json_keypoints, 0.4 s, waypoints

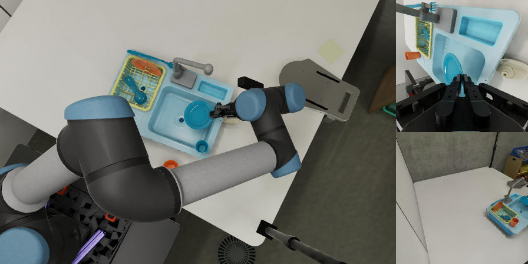R 560 -254 142, -28 61 -74, 30 -68 -67, 5. Camera 308 -313 1191, 16 8 -98, 45 -90 0
{"arm": {"points": [593.4, -327.1, 230.9, 556.4, -245.2, 150.3, 563.8, -262.2, 133.6]}}

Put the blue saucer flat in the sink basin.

{"arm": {"points": [528.6, -273.1, 205.0, 515.6, -186.5, 122.4, 517.7, -201.2, 109.0]}}
